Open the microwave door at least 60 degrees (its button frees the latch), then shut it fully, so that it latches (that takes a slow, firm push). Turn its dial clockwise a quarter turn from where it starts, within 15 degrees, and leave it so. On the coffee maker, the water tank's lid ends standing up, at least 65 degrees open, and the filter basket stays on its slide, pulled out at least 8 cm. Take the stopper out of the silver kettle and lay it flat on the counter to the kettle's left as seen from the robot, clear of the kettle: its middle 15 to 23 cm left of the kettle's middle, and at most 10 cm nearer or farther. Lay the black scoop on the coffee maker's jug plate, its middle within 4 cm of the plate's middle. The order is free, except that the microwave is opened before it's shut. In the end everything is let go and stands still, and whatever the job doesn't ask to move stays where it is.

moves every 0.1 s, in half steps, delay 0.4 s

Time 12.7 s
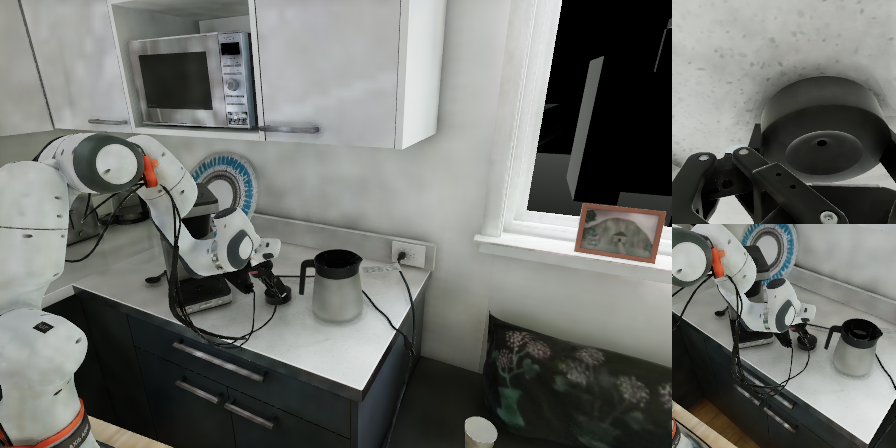C521 R447664514532591526436500577081e381534422

R501494498
R500496497
R501496496
R501498496
R499498494
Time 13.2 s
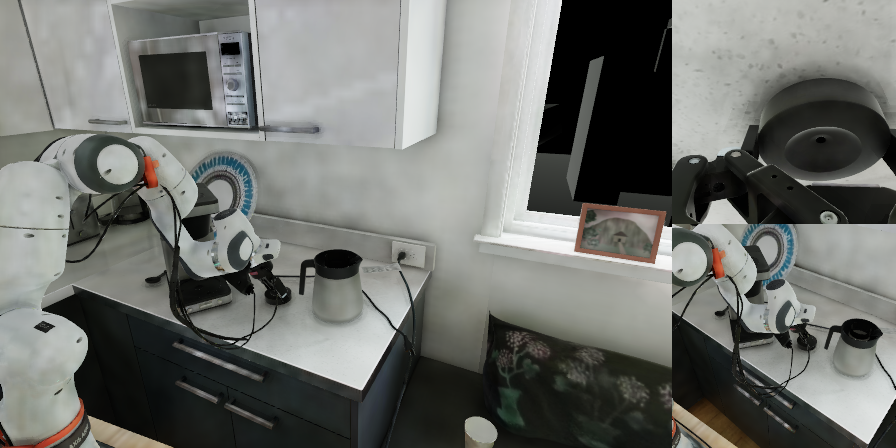C521 R447664514532591526435501576088e381534423

R499498494
R499498494
R499498494
R499498494
R499498494
R498498496
R498498496
R498498496
R498498496
R498498496
R498498496
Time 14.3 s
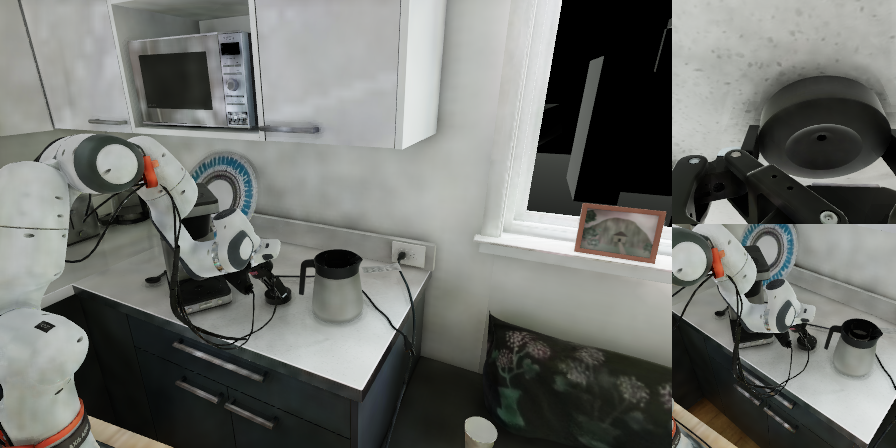C521 R447664514533591526437500577088e380534423

R498498496
R498498496
R498498496
R498498496
R498498496
R498498496
R498498496
R498498496
R498498496
R498498496
R498498496
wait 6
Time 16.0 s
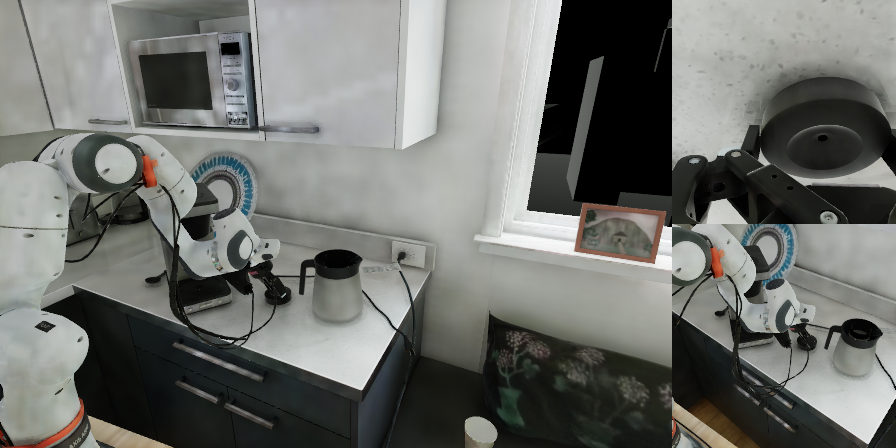C521 R447663514533591526437500578088e380534422

R487482490
R475462480
R457444464
R441432452
R431436439499502504500
R424444431498502506500
R422452427498500506500
R441466442
R441468442499500504500
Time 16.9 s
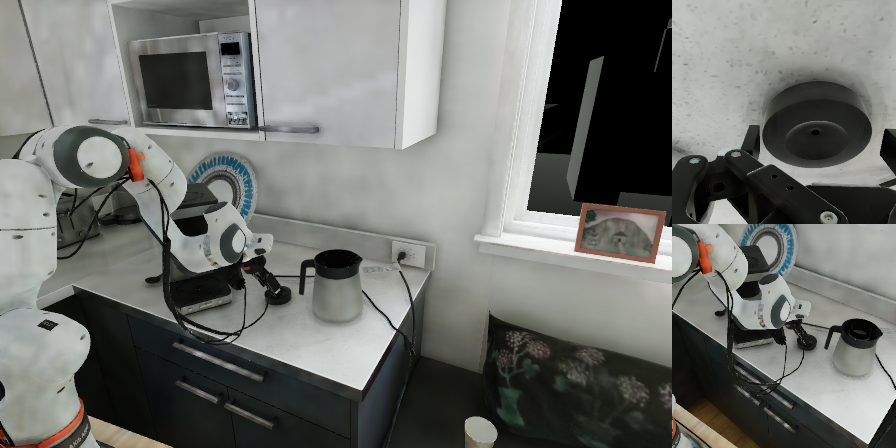C521 R442657510533591526437501577088e376529416

R441468442498500506500
R434464438498500506500
R446466453
R441462452499500504500
R435462450
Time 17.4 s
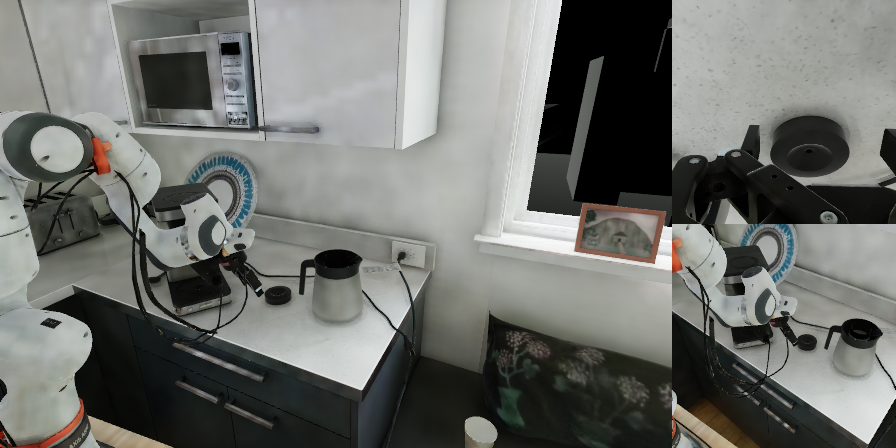C521 R430650498530592524437501577088e371522400

R429460445499500504500
R440466456
R435464457499502504500
R429464458498502506500
R419464457499504507500
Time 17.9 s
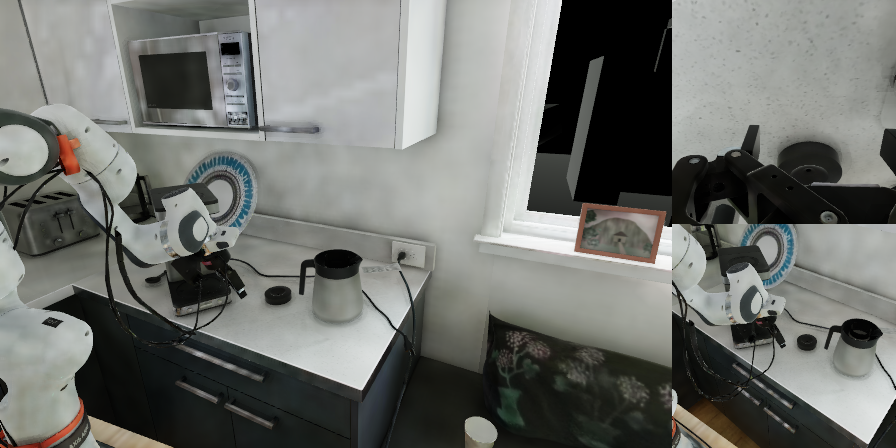C521 R420645489528594521437501577088e367520386

R432468467499502507500
R426470471501504508500
R418472472500506510500
R407472473499508512500
R422476480500506510500
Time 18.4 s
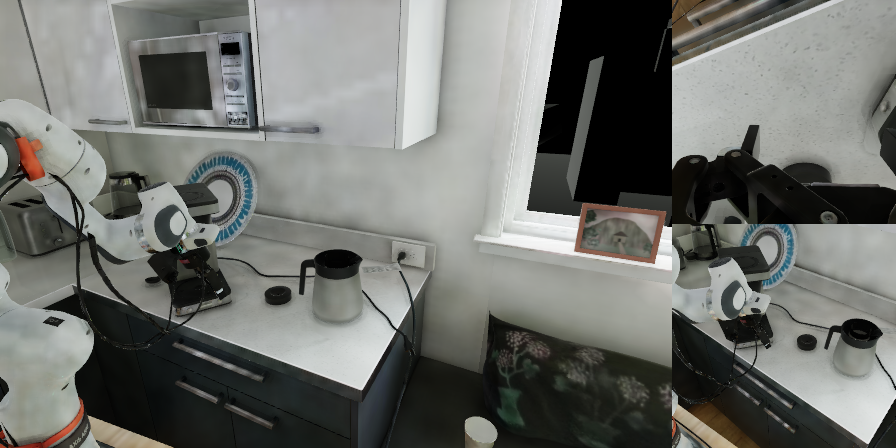C521 R408640480526595518437502578088e363519371

R419478487500506510500
R413482491499508512500
R401484494497510510500
R417486499498510509500
R415488508498510509500
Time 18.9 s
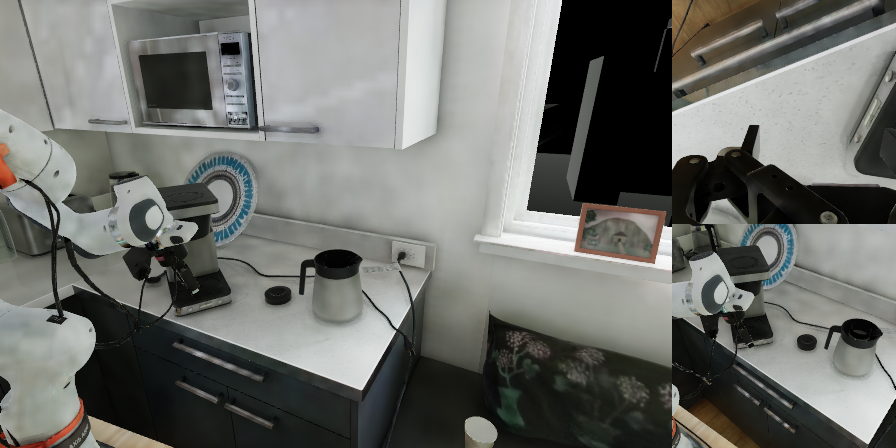C521 R395637474523596515439502579088e361521360

R412492512499510512500
R401494520499510512500
R418492520498508509500
R420492534501506506500
R418492547
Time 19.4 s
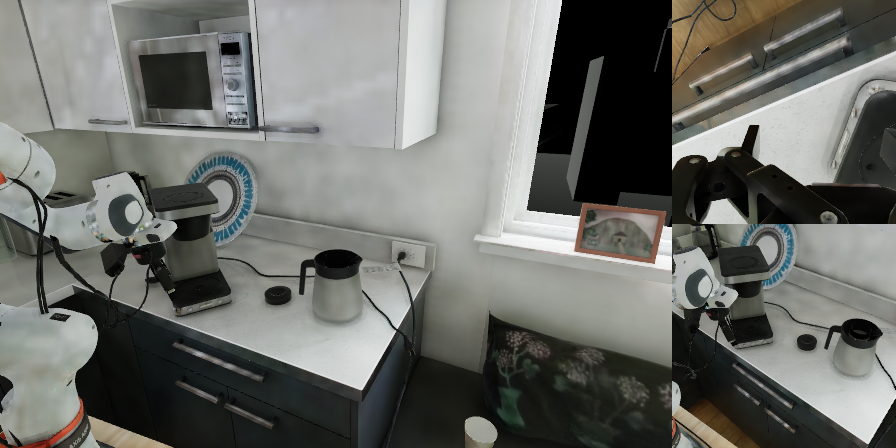C521 R380635471519597512443501582088e360522355

R407496557
R420498554
R423504567502500501500
R423506577504498498500
R416508589505494496500
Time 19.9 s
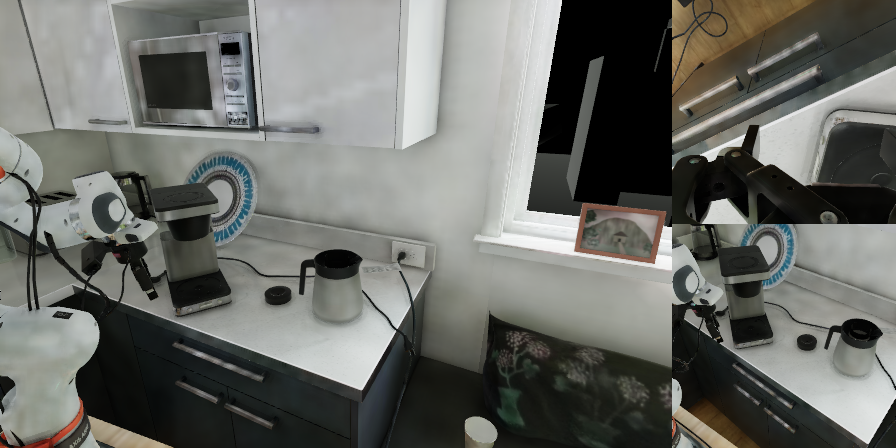C521 R366635473518598512446500584088e360522356

R429508582505494496500
R433510590506492495500
R437512598511490493500
R433514610513488490500
R442514594511490493500
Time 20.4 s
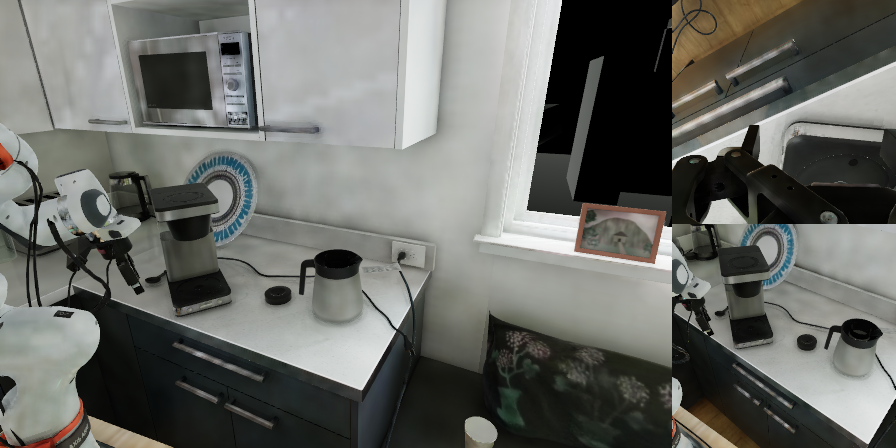C521 R354634480520597514445500583088e358520365

R444516598511490493500
R445516604511488493500
R439516615512486491500
R444518598509488495500
R440522600509488495500
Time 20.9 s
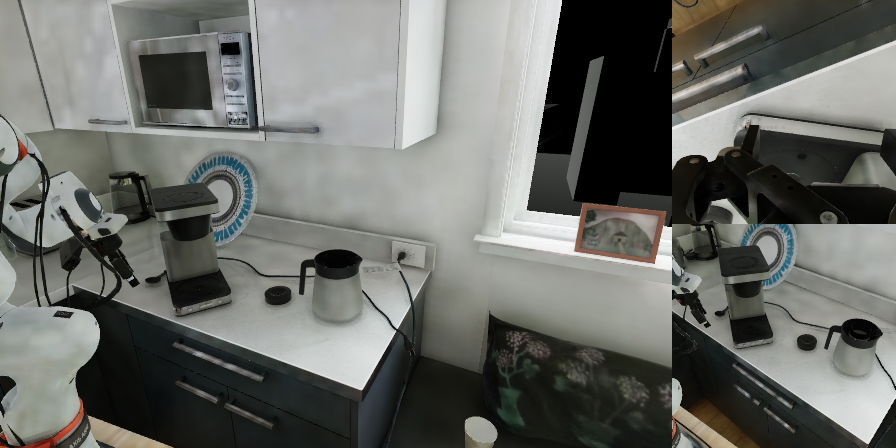C521 R346635491527594520440500580088e356519375

R437522603511486493500
R431522611513484493500
R438522593508488496500
R439526595508488496500
R442528597508488493500
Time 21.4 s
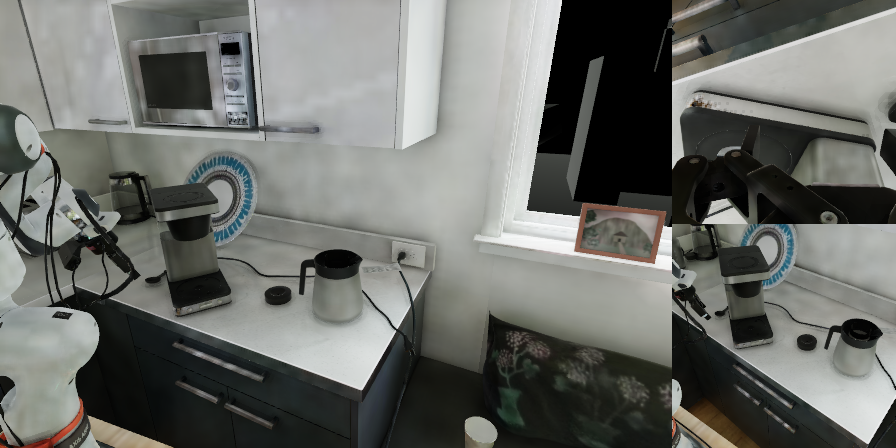C521 R339636505534589530434500575088e354520389

R441528599508488493500
R441530589505490494500
R455536577502492497500
R468540564
R478540554
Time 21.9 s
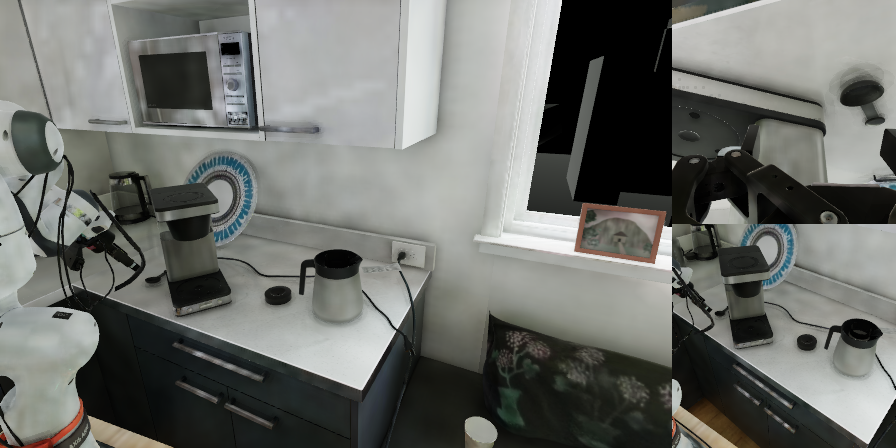C521 R332637519538583540428500569088e353522402

R484538546
R487534543
R486532537499498504500
R486530535
R484530533
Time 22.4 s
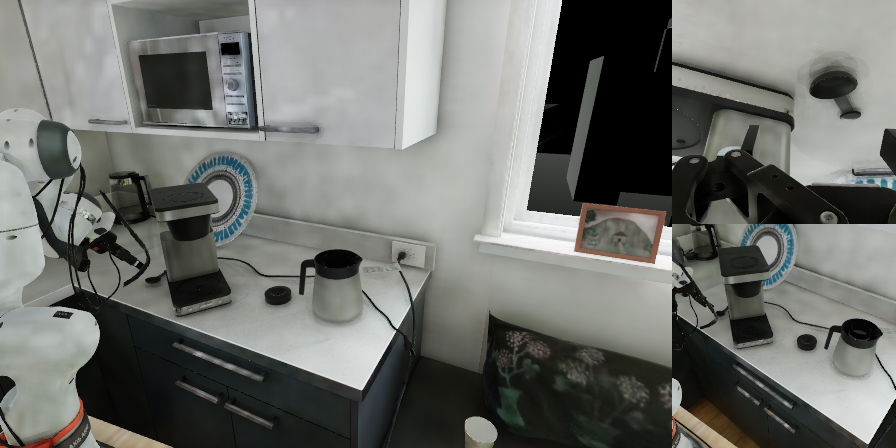C521 R329641529540580544425501566088e352526412

R484532533499496504500
R482528529
R480526525499498504500
R478522521498498506500
R478520518498498506500
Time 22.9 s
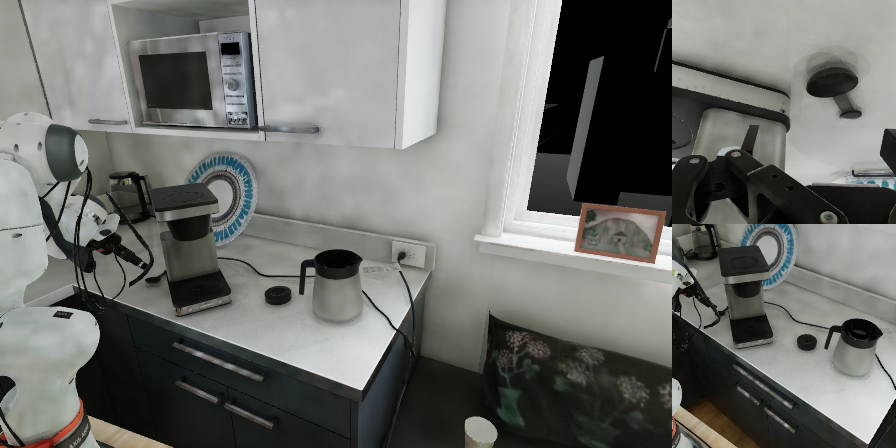C521 R330643532541580544425502566088e353528416

R478520518498498506500
R479520517498498506500
R479520517498498506500
R479520517498498506500
R479520517498498506500
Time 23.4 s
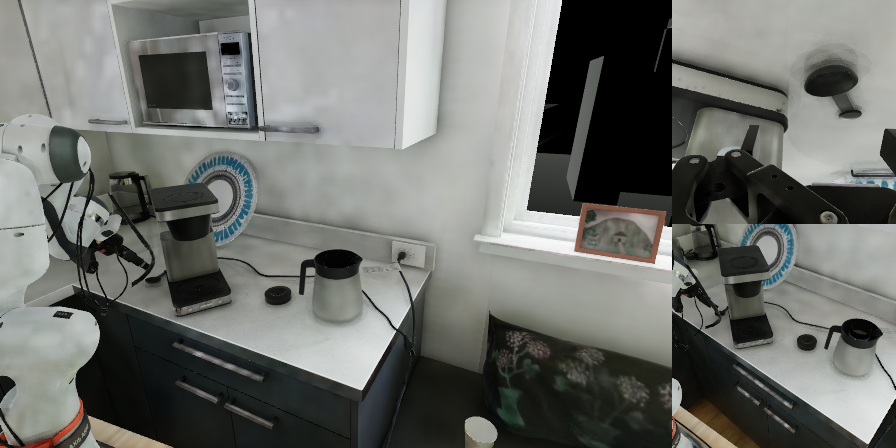C521 R331644534541579545425502566088e353529418

R479520517498498506500
R479520514498498506500
R481516511498498506500
R488510506
R490502503
R492500501
R493498499
R493500499
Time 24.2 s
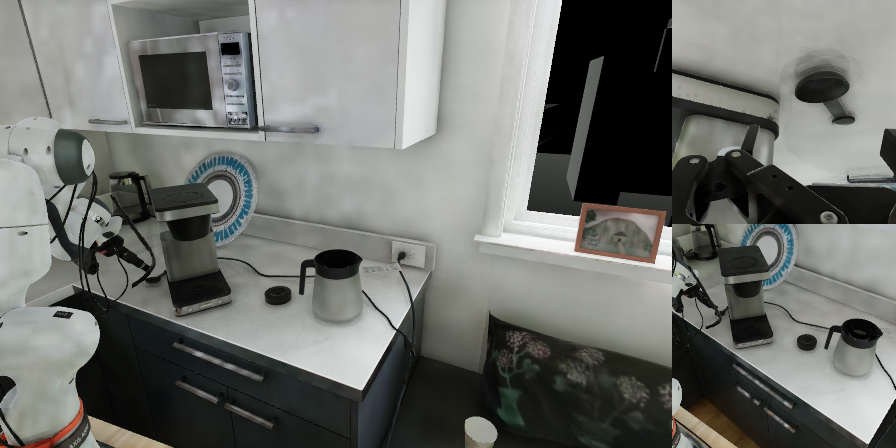C521 R329646536540580544425501566088e353530420

R494500498
R494500498
R494500498
R494500498
R494500498
R494500498
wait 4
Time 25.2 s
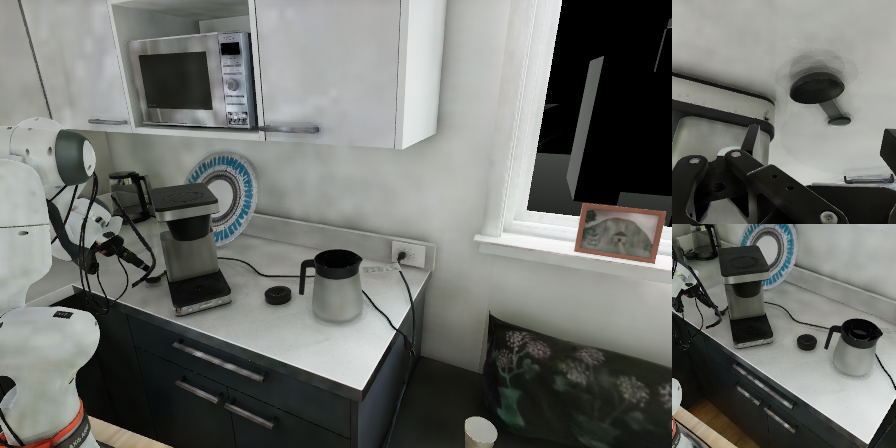C521 R328646536539581545424500565088e352530421

R505524506500502500487
R509544515500506500487
R509544515500506500490
R509548525500506500500
R506544528503506500500
R506538528504504498500
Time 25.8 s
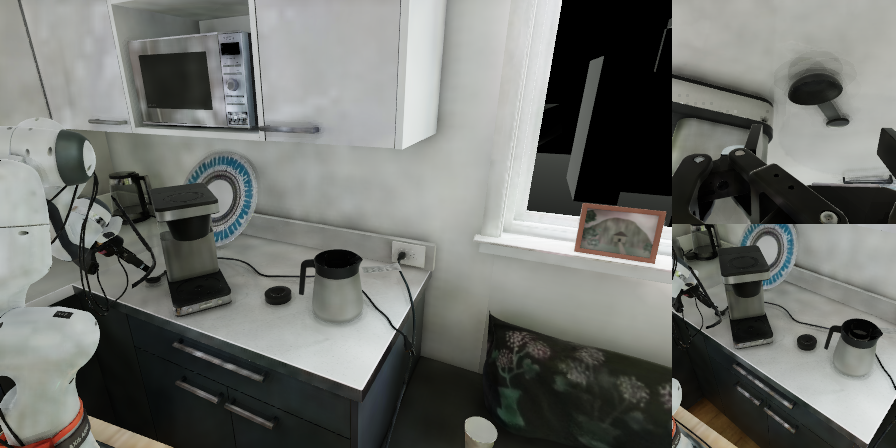C521 R328647536539581544424500566080e352531421

R508534526
R507530523
R506524522
R504514518
R502512517
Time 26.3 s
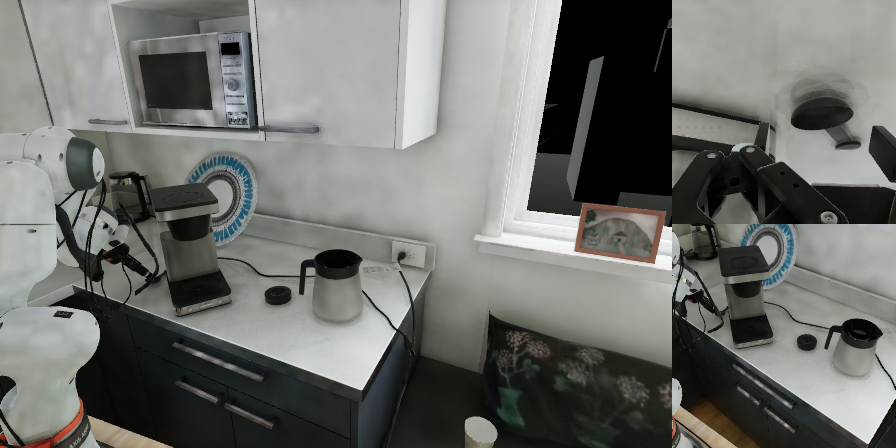C521 R330656538540582541427501568075e352534427

R503512515
R503514515
R506516515
R505512514
R503508512
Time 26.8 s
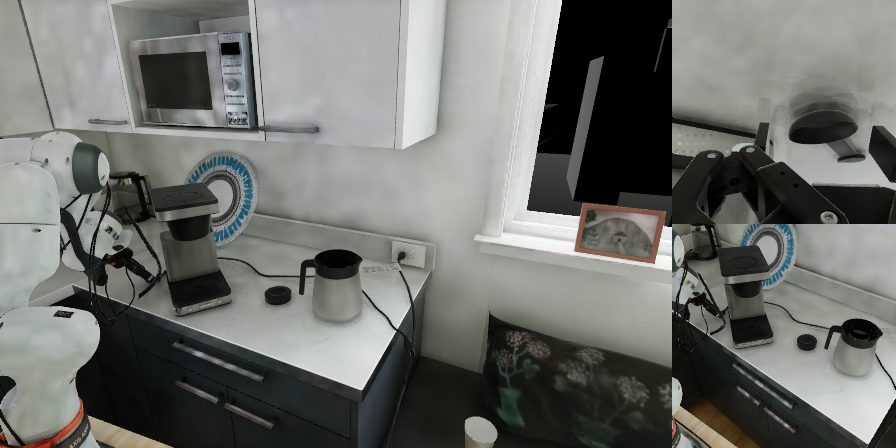C521 R331660540540582541427501569075e352537430

R501502511504500498460
R500500510504500498460
R498498509504500498460
R499498507504500498460
R501498506503500500460
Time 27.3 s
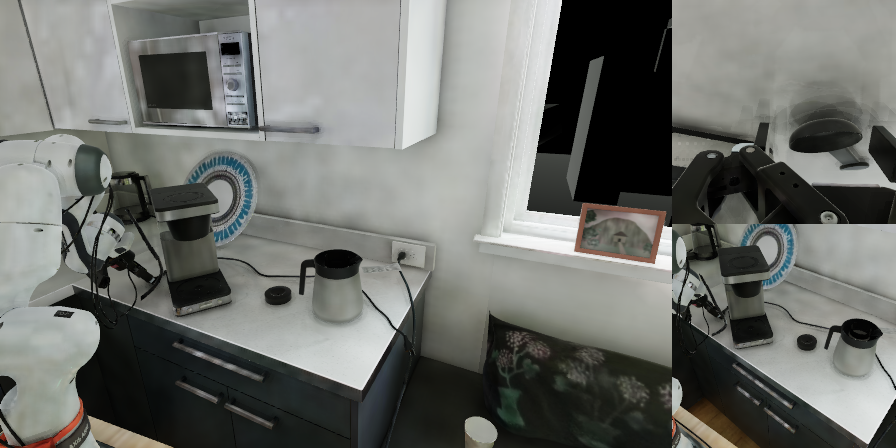C521 R332662540540582541427501569073e352538432

R504500505501500498460
R504500505501500498460
R504500505
R502500504
R502498504
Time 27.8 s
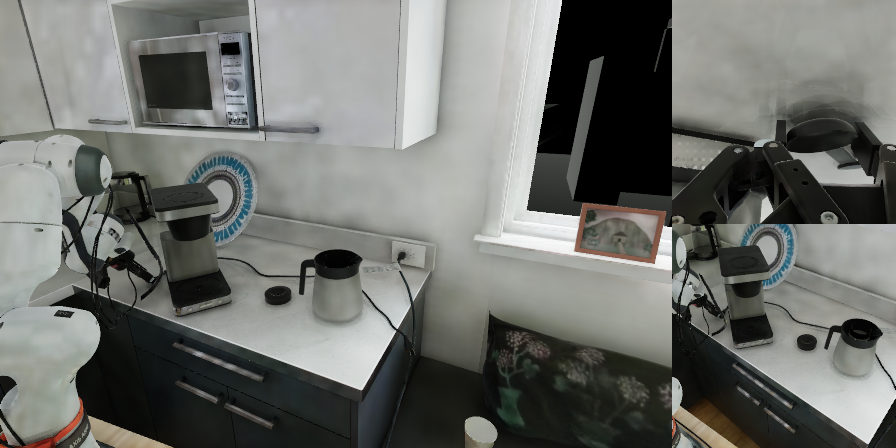C521 R331662541540582542427500569052e352538432

R502498504
R502498504
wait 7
R495474494
R489446489
R482426471501506498490
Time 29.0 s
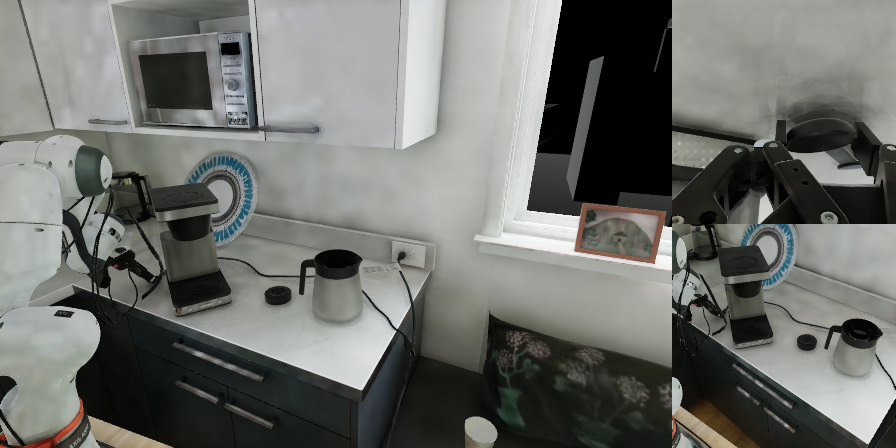C521 R332662542540581542427500569052e352538432

R478412450498510499490
R476420420498518499490
R478436394496524499490
R483452378496528499490
R495468399494522501490
R504474397494522501490
R515478393494524501490
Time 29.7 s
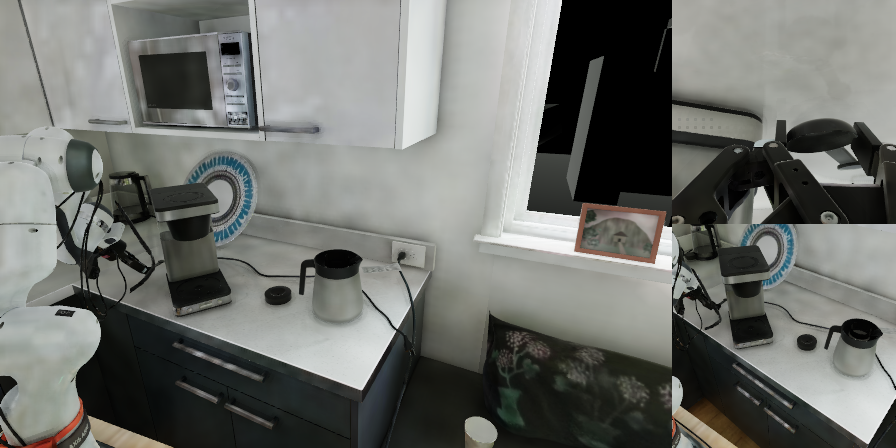C521 R327652541542580543430498571052e351535428

R516478381496526499490
R530478376497524500490
R544478375497518500490
R560480377497516500490
R574482382497512500490
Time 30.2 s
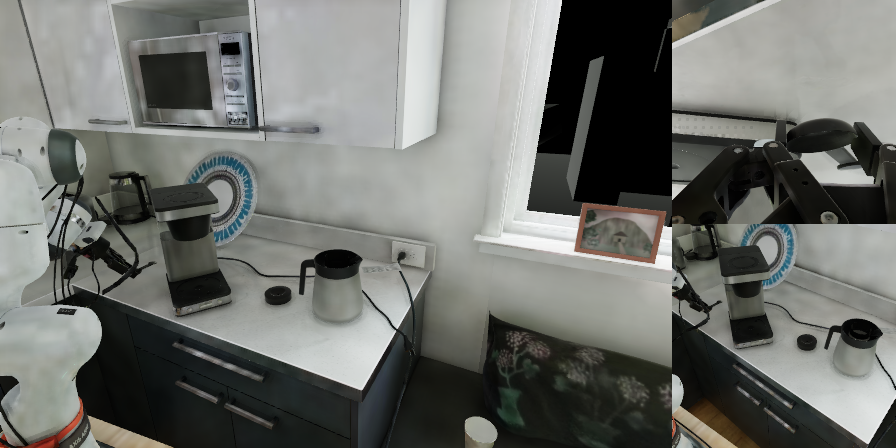C521 R324647527547580536440499580052e349530419

R583486390497508500490
R590490398
R568494419
R573496432
R579496440
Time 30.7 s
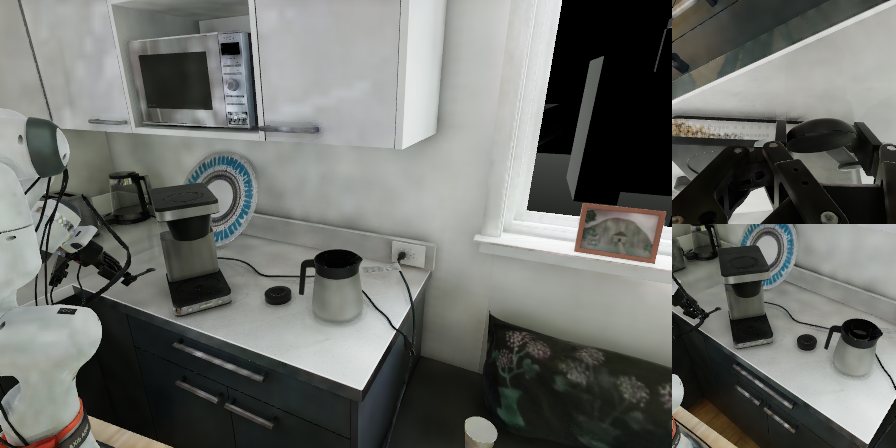C521 R329645511551580530449500586052e349525408

R591498444
R601498465
R606498484
R606498501499494502490
R601500513497494500490
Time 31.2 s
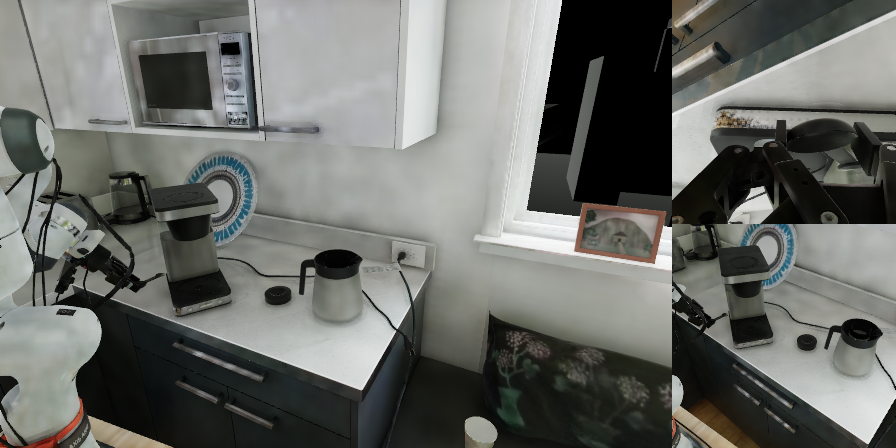C521 R343644500553580529453500588052e353521396

R595502521497494500490
R587504525496494502490
R561506519496494502490
R551510522496494502490
R544512524496494502490
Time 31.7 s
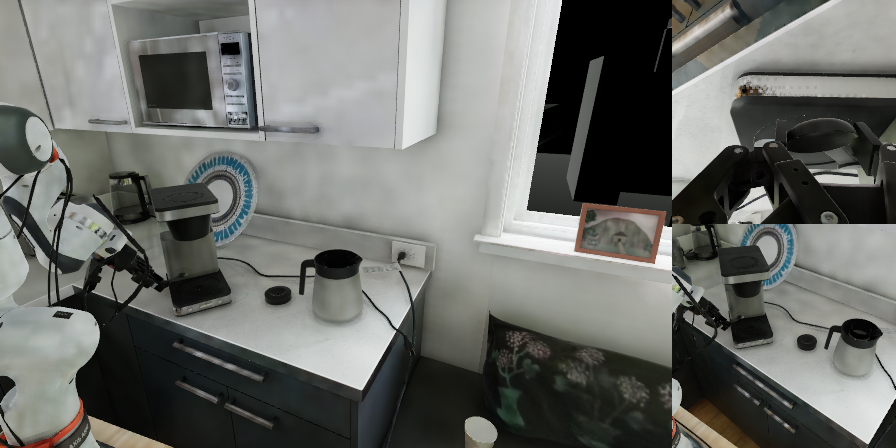C521 R362644501553580528454499589052e356520392

R542514525496494502490
R538514522494494501490
R529518518494494501490
R520522513497494500490
R515522509497494500490
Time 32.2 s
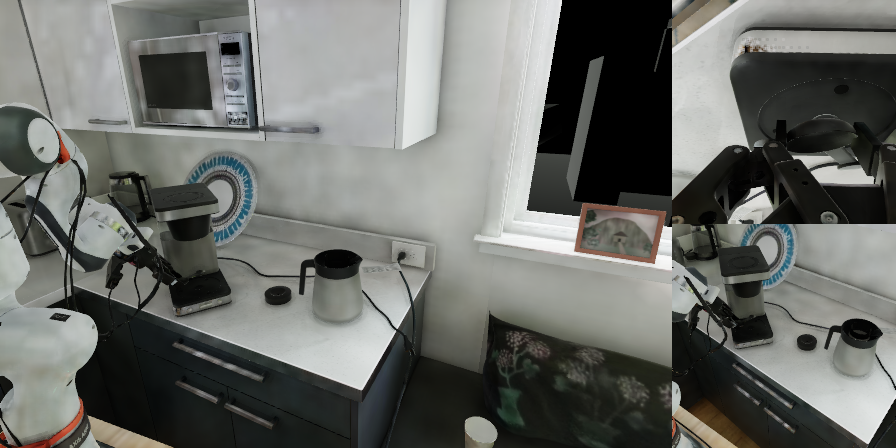C521 R373644504552580529454499589052e358520394

R511518506497494500490
R509518505
R508520503
R506522502
R506522502
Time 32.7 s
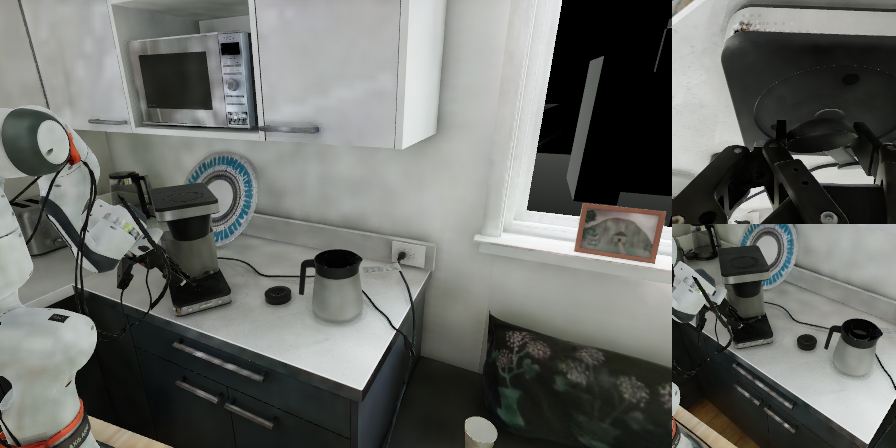C521 R378647507553580528452500588052e359521399

R504518501
R504512501
R504508501501500506521
R503504500502500504521
R503504500500500503521
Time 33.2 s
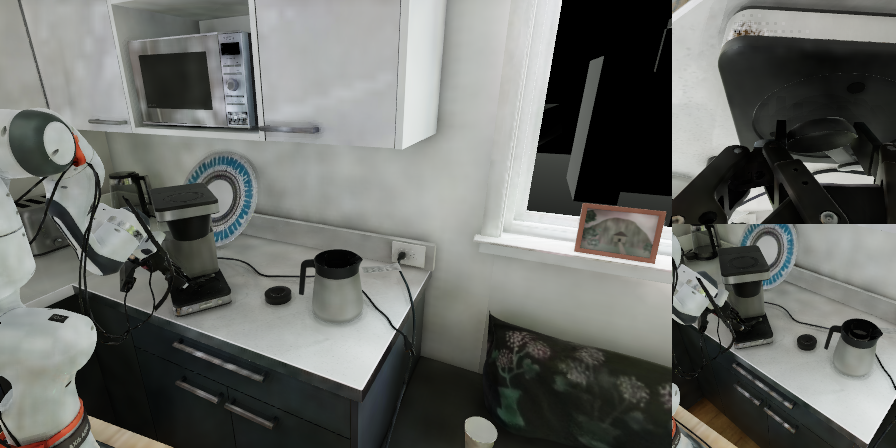C521 R379649508553580528451501587052e360522401

R501504498500500503513
R501504498
R501504498
R501506498
R501506498
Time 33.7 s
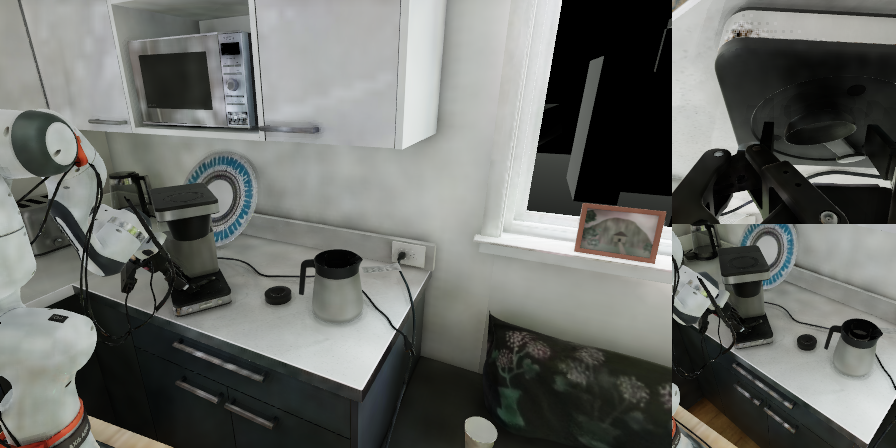C521 R379650508553580528451501587071e360522402

R501506498
R500504497
R500504497
R500504497
R500502497
R500502497
hold
R500502497
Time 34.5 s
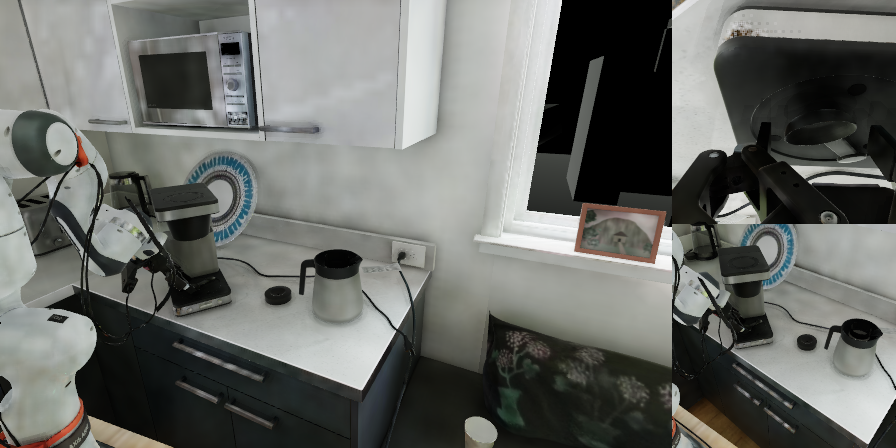C521 R380650508552580528452500587073e360522402

R498502496
R498502496
R498502496
R498502496
R498502496
R498502496
R498502496
R498500496
hold
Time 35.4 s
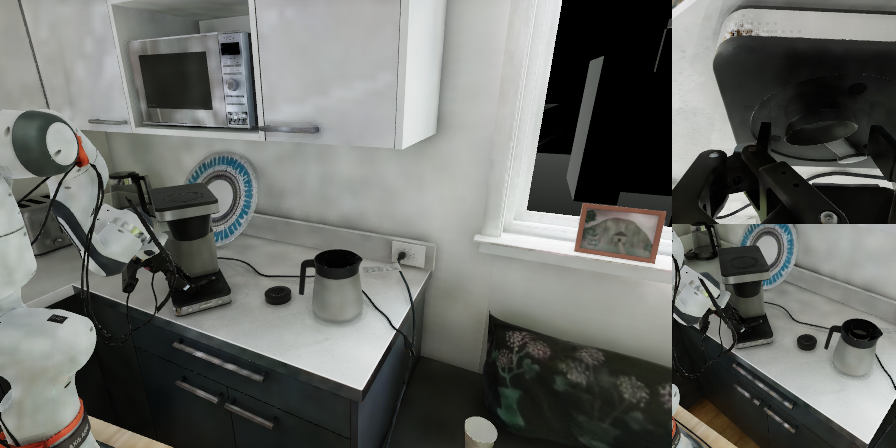C521 R380650509552581529452500588073e360522402

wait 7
R487480490
R474462485
R452448470503498492500
R438440457505498486500
R441446452505500484500
R428438446514500475500
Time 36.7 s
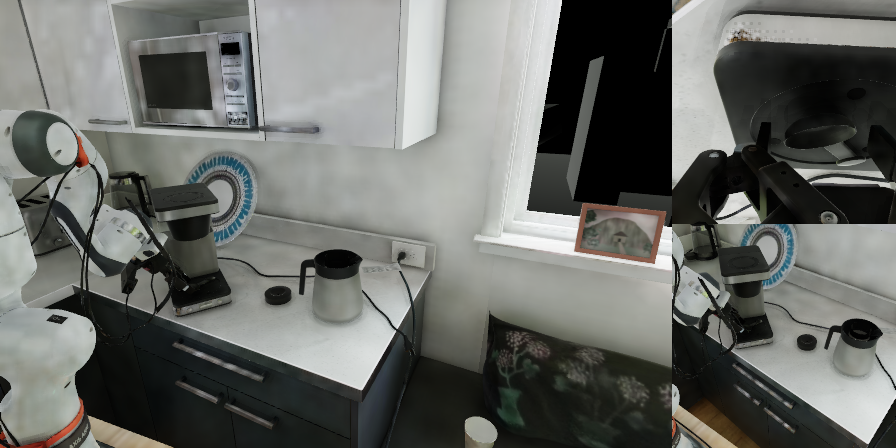C521 R379650508551581529451500587073e360522402

R417430443520500468500
R419418460526498460460
R429408480531496453460
R448404505534494453460
R460404522536494454460
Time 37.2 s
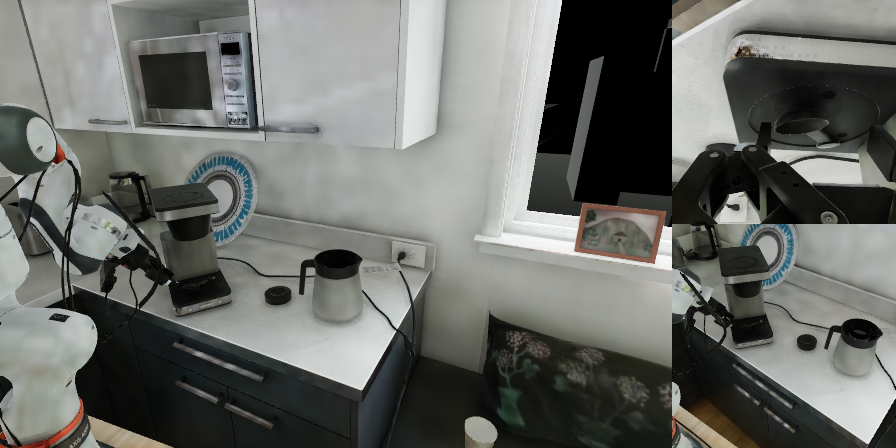C521 R367642504557575534448500585073e356520393

R465404536534494456460
R463404545534494456462
R467406555532494459472
R472410562531494461482
R489436557520496475492
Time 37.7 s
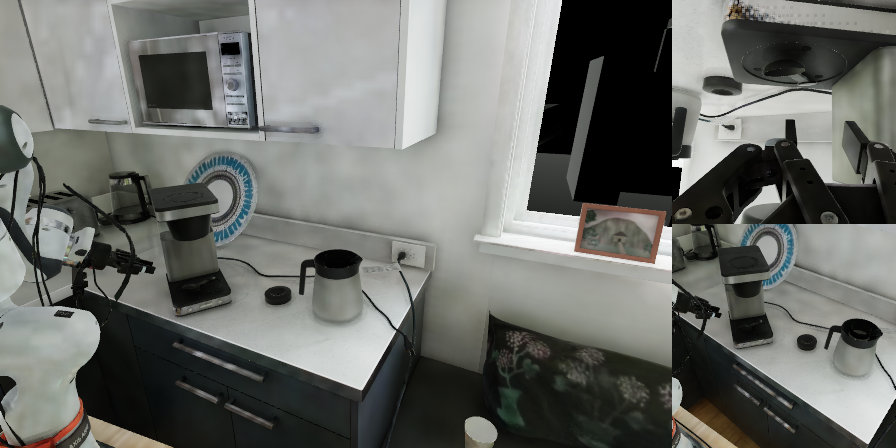C521 R356629500571552548444501583039e352519386

R499460547513500487500
R506476538506502495500
R509482530504504498500
R512484527
R510486526
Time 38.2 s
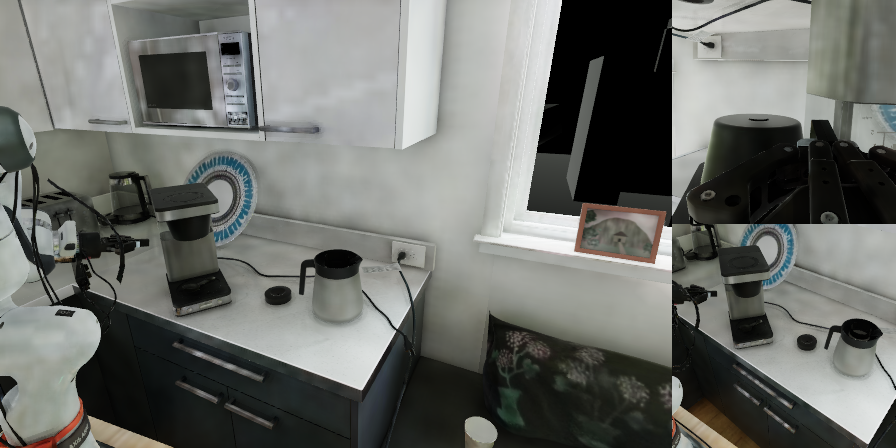C521 R352610509577520560439501579001e349520390

R510488526
R510488526
R507492523
R501494521
R498496519
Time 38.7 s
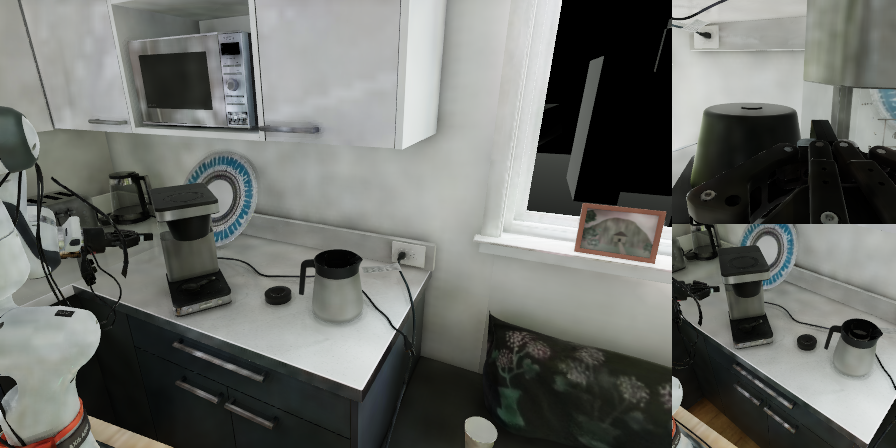C521 R354607512578518560439500579001e350520391

R496498518
R496500518
R498500516
R498500516
R498500516
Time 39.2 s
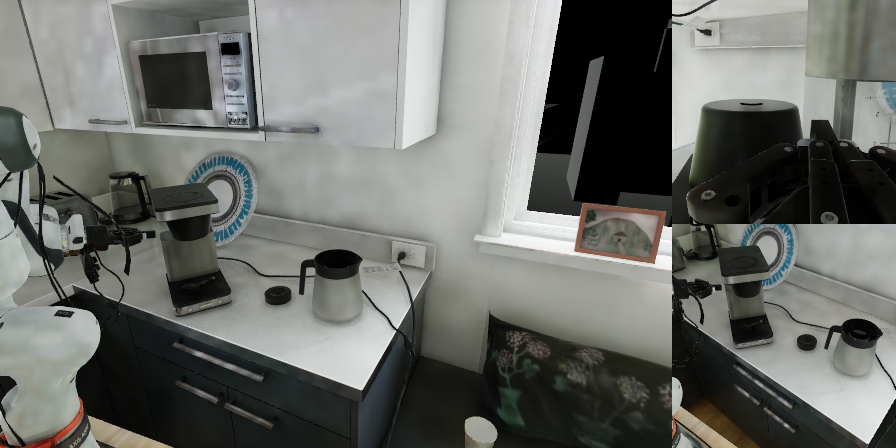C521 R355606513578517560440499580001e350520392

R498500516
R498500516
R496500515
R496500512
R495500506
R495500504
R496500499
R497500498
R498500496
R498498496
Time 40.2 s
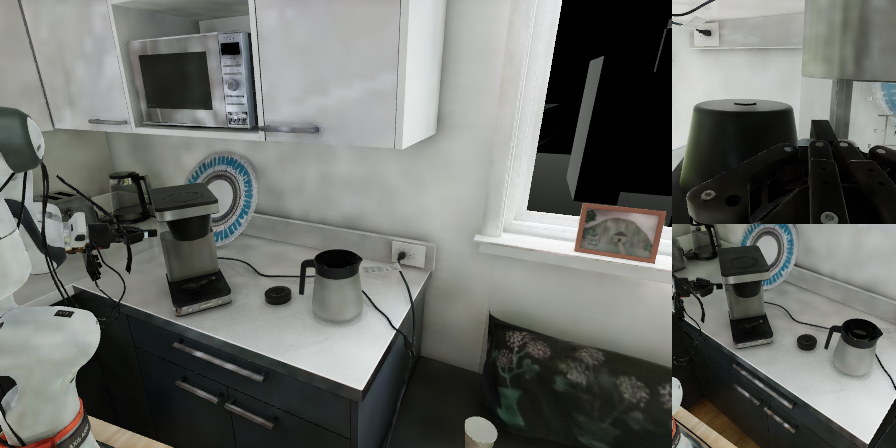C521 R356606515579518559440500580001e350520393

R498498496
R499498494
R501498496
R501498496
R523498510
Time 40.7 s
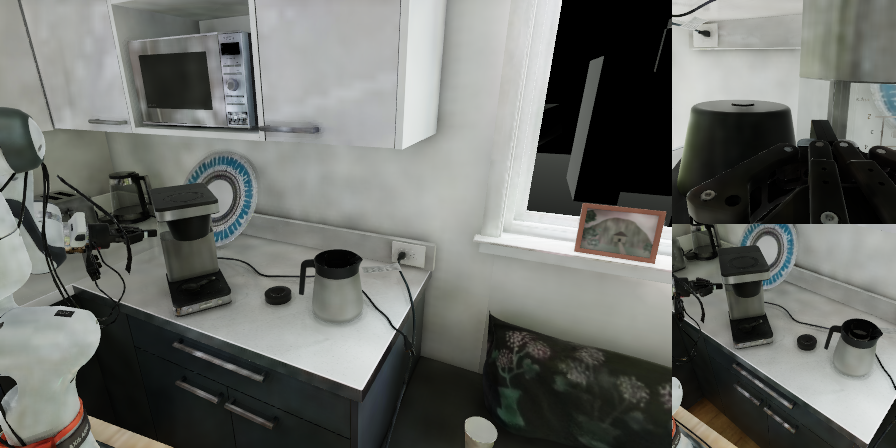C521 R355606516579518559440501580001e350521394

R543498526
R559500538
R566502542
R559502538
R548504530
R536502513
R528502496
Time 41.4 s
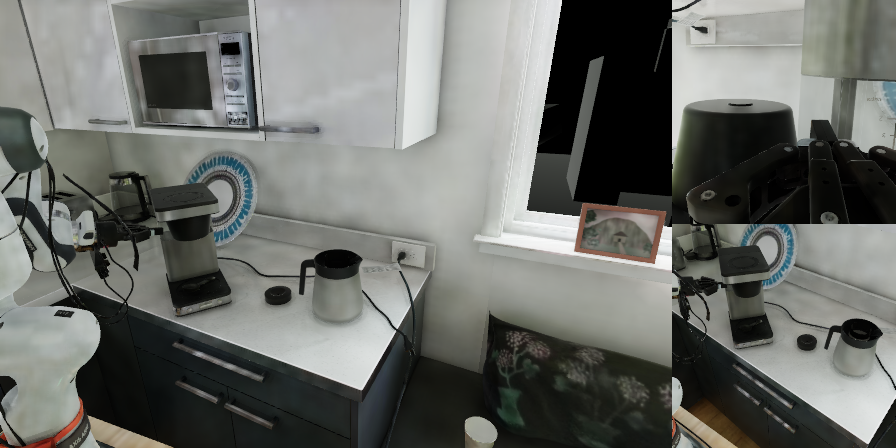C521 R359606518578517560439501580001e351521395

R526500480
R532500469
R544498450
R547496433
R548492418
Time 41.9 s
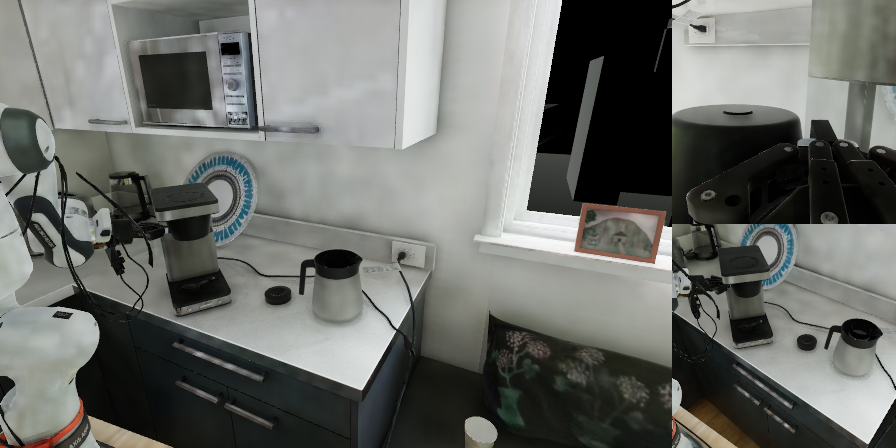C521 R368606523579518559440501580001e352521396

R549490414
R543490425506500499500
R540490429507500501500
R536490437507500501500
R534490443509500502500
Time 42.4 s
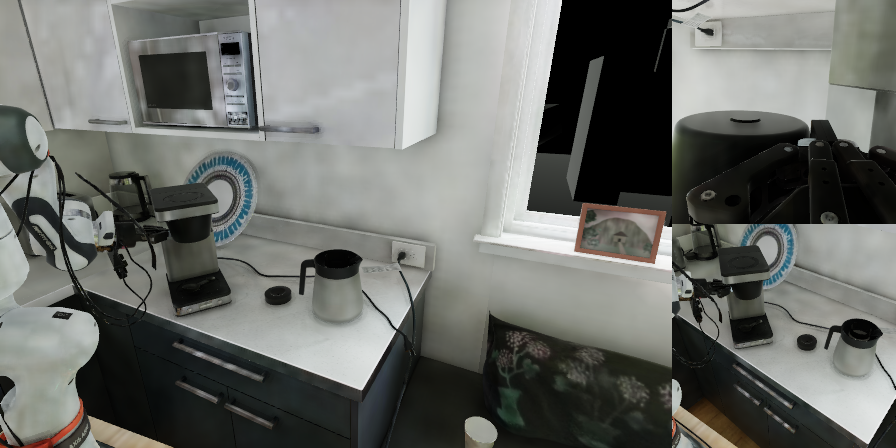C521 R372607518578519559440503580001e353520391

R533490447508502503500
R529492456508502503500
R526492460508502503500
R525492461506502502500
R526492460507502501500
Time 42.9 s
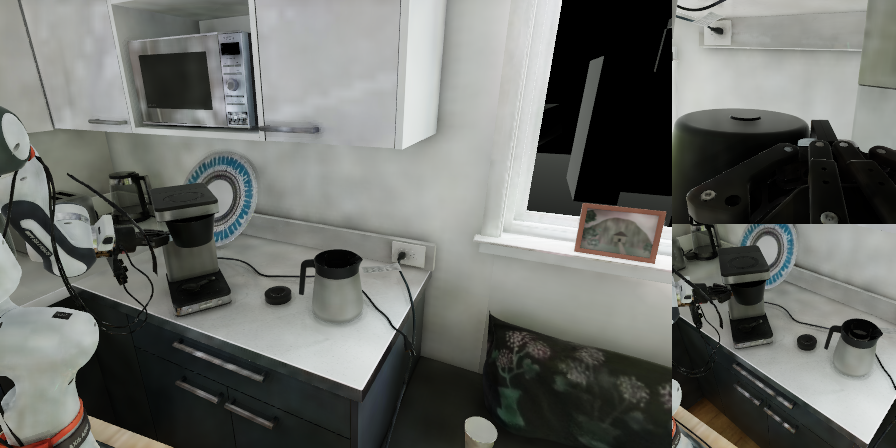C521 R376607510578518560439503579001e353519383

R526492460507502501500
R527492462506502502500
R523494467508502503500
R521494473508502503500
R520494475506502502500
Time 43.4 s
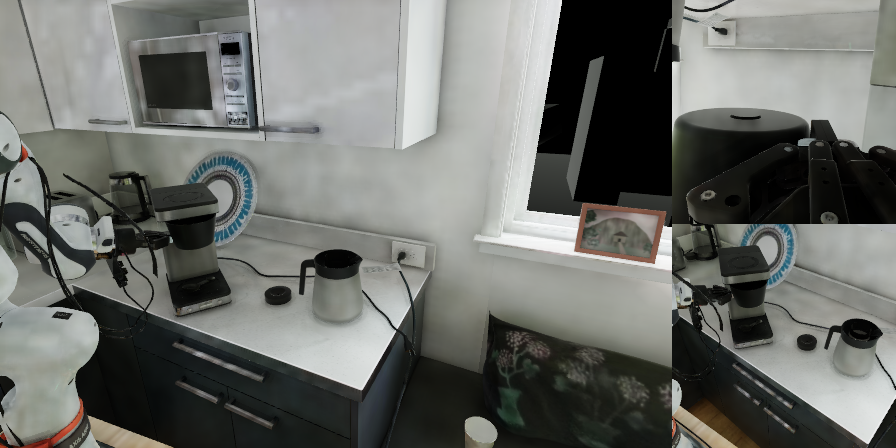C521 R378607506578518560439503579001e353519378

R518494476506502502500
R517494478506502502500
R519494479507502501500
R519494479507502501500
R519494479506502502500
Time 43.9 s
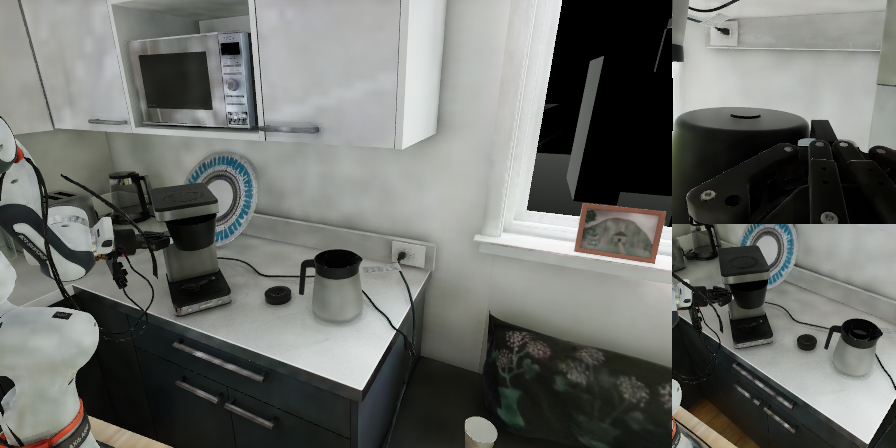C521 R379607505578519560439503579001e354519376

R517494478506502502500
R517494478506502502500
R517494478506502502500
R517496478506502502500
R490494477506504502500
R462494481507504501500
R432488480508510499500
R412484480510516497500
R405484485507518498500
